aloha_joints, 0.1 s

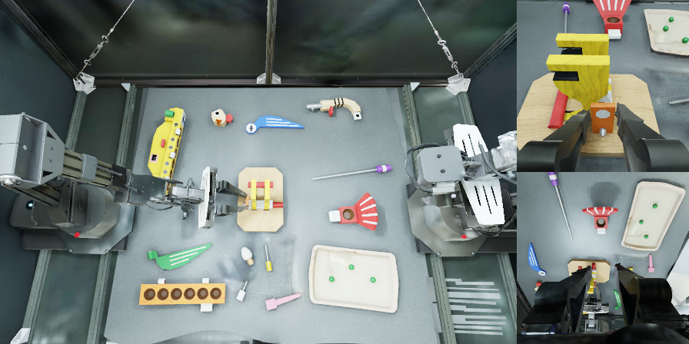R joints -1 -37 18 0 92 -2, -5 -262 315, 1 29 -96, -100 -4 -2, 25. L joints 8 7 61 -169 38 -6, 31 72 63, 0 -87 -50, -100 0 1, 23. Camera -146 29 828, 32 1 -95, 1 -100 0
[0.142, 0.127, 1.067, -2.942, 0.657, -0.100, 0.38, -0.010, -0.653, 0.310, 0.005, 1.613, -0.028, 0.41]

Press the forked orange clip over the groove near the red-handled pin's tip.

[0.144, 0.136, 1.065, -2.936, 0.650, -0.103, 0.00, -0.010, -0.653, 0.310, 0.005, 1.613, -0.028, 0.41]
